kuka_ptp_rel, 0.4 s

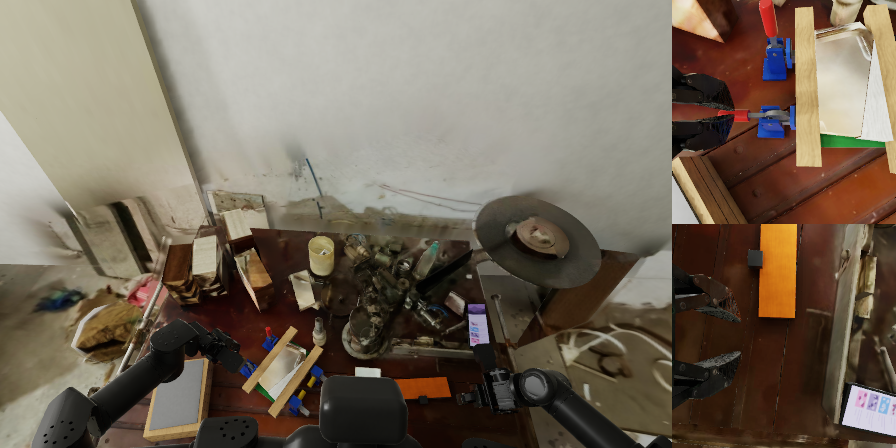R joints -73 -102 85 -133 -124 53 -41, 261 -366 74, 20 3 -98, 14 -99 -1, 39. L joints -55 103 -72 -124 -8 -5 -52, 345 393 87, 23 -13 -96, -83 49 -27, 6. Camera -92 34 1226, 68 4 -74, 7 -100 1

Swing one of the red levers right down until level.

R: GRIP(40.0)
L: PTP_REL {A1 -2.95, A2 2.01, A3 3.99, A4 -2.25, A5 4.68, A6 -0.61, A7 -5.70}
L: GRIP(5.5)
